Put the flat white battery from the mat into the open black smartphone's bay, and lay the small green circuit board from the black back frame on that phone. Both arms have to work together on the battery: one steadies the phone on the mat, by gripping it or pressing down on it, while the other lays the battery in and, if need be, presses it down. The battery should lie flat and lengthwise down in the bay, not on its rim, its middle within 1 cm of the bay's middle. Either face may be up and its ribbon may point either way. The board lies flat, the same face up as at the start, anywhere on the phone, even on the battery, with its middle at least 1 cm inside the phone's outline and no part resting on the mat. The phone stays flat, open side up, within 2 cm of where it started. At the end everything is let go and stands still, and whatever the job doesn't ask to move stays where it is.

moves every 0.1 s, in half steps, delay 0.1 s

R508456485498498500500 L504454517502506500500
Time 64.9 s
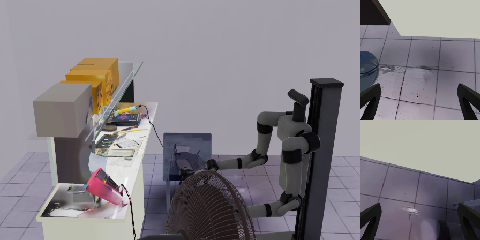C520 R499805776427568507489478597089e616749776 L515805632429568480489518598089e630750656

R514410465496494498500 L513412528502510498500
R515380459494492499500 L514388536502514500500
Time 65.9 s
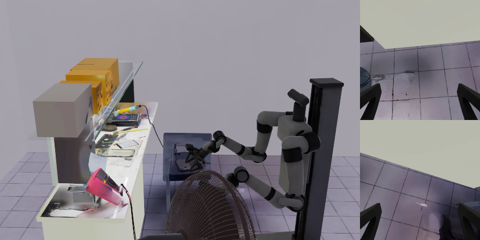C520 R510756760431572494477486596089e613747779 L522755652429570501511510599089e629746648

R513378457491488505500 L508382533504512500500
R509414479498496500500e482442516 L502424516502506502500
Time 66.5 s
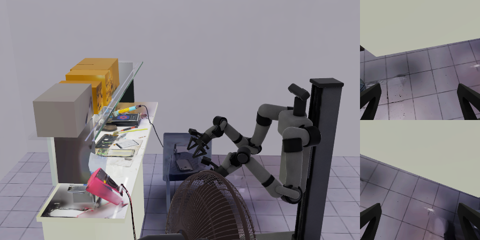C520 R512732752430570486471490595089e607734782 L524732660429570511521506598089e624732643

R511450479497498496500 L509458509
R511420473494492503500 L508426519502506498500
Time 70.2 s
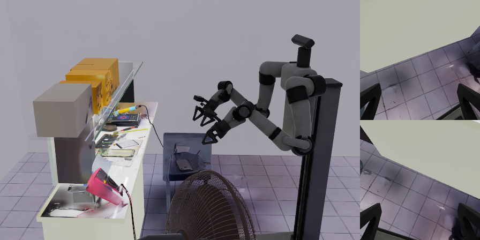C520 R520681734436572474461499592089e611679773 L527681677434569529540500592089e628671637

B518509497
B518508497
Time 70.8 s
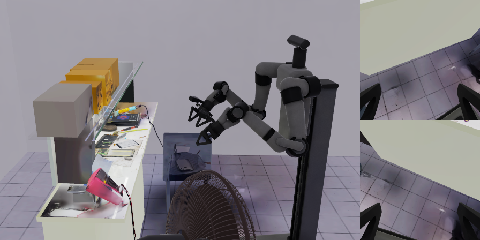C520 R514681732436572475462499593089e606679770 L521681674434569529541500591089e621671634

B518509497
B519509497
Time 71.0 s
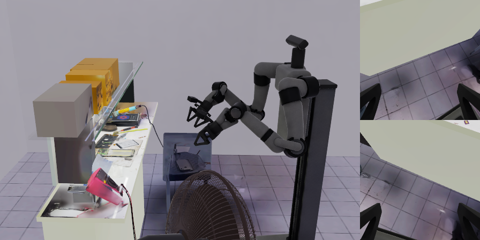C520 R512681731436572475463499593089e604679769 L518681673434569530541500591089e618671632

B519508497
B518508497
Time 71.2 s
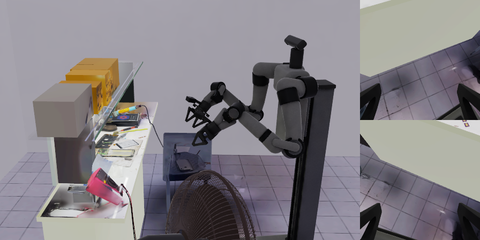C520 R510681730436572475463499593089e602679768 L516681672434569530542500591089e616671631

B518508496
B518509496
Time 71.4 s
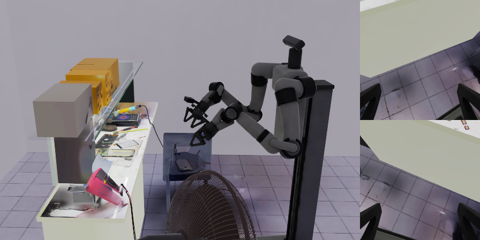C520 R508681730436572475463499593089e600679767 L514681672434569530542500591089e613671630

B518509496
B518509497
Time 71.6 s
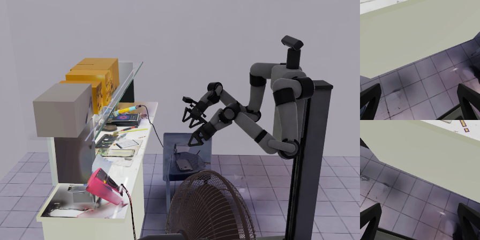C520 R506681729435572475464499593089e598679766 L511681671435569530542500591089e611671629

B518509497
B518509497
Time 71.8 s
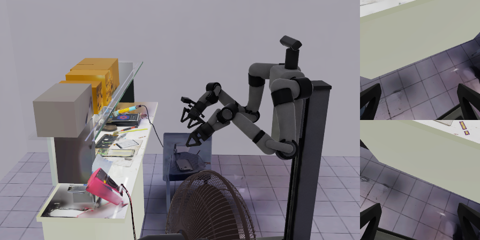C520 R504681728435572476464499593089e596679764 L509681670435569531543500590089e608671628

B518508497
B518508497
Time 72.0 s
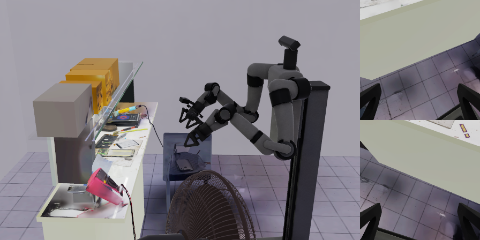C520 R501681727435572476464499593089e594679763 L507681669435569531543500590089e606671627

B518508497
B518509496
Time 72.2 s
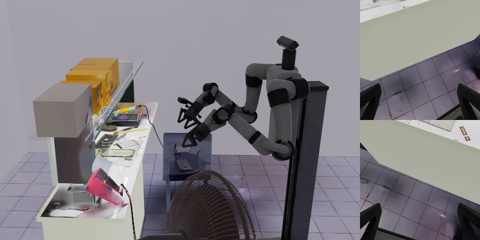C520 R499681727435572476465499594089e592679762 L505681668435569531543500590089e604671625

B518509496
B518509497
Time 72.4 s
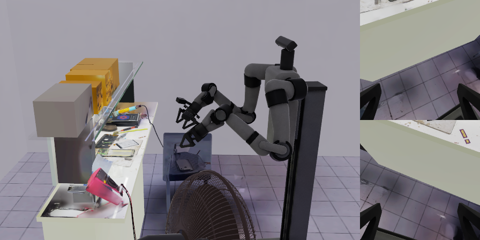C520 R497681726435572476465499594089e590679761 L502681668435569531544500590089e601671624

B518509497
B518509497
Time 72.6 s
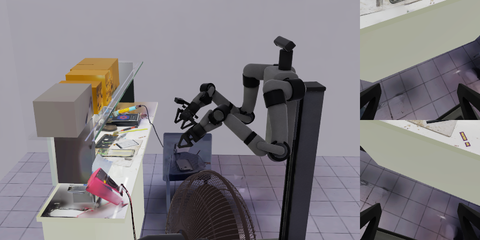C520 R495681725435572477465499594089e588679760 L500681667435569532544500590089e599671623

B518508497
B519508497
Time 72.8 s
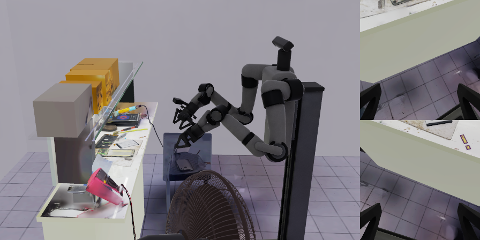C520 R493681724435572477466499594089e586679759 L498681666435569532544500590089e596671622

B518508496
B518509496
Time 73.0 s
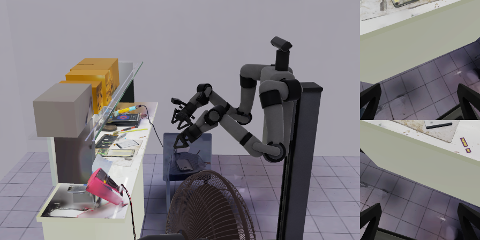C520 R491681724435572477466499594089e584679758 L495681665435569532545500590089e594671621

B518509497
B518509497
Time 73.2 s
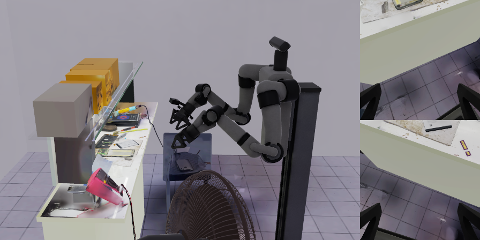C520 R489681723435572477466499594089e582679757 L493681665435569532545500589089e591671620

B518509497
B518509496
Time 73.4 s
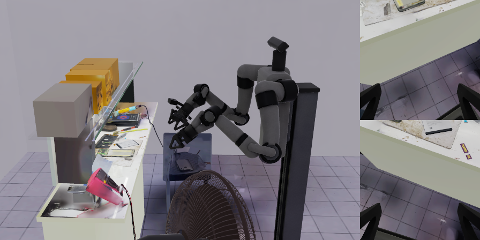C520 R487681722435572478467499594089e580679756 L491681664436569532545500589089e589671619

B518509496
B518508497
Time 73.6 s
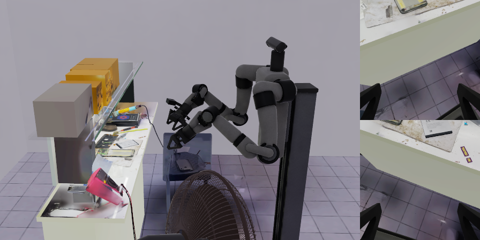C520 R485681721435572478467499594089e578679755 L488681663436569533546500589089e586671618

B518508497
B518508497
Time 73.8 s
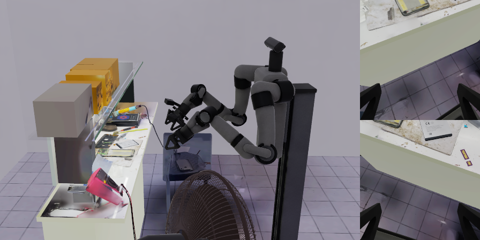C520 R483681721435572478468499595089e576679754 L486681663436569533546500589089e584671617

B518509497
B518509497
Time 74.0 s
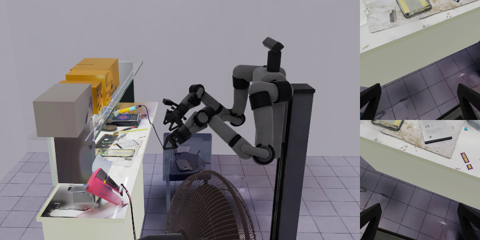C520 R481681720434572478468499595089e574679753 L484681662436569533546500589089e581671616

B518509497
B518509497
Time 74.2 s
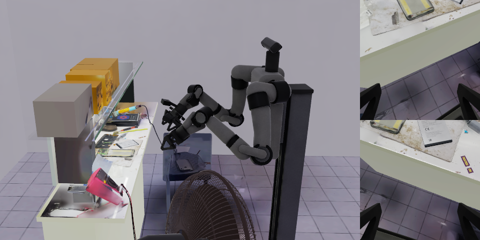C520 R478681719434572479468499595089e572679752 L482681661436569533547500589089e579671615

B518509496
B518508496
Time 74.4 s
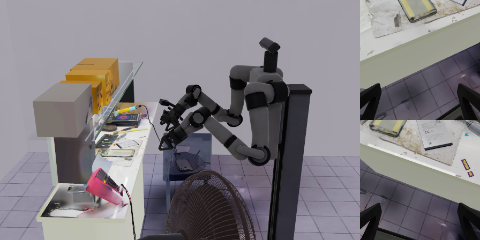C520 R476681719434572479468499595089e570679751 L479681660436569534547500588089e576671614

B519508497
B519508497
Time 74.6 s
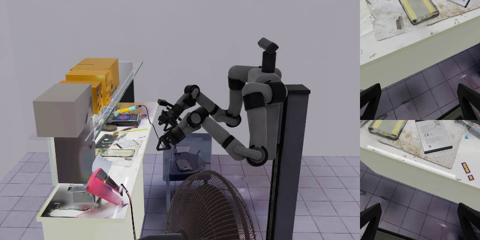C520 R474681718434572479469499595089e568679750 L477681660436569534547500588089e574671613

B518509497
B518509497
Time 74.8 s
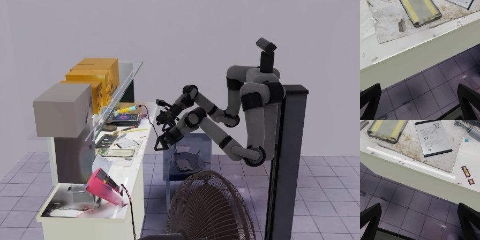C520 R472681718434572479469499595089e566679749 L474681659436569534547500588089e571671612

B518509496
B518509496
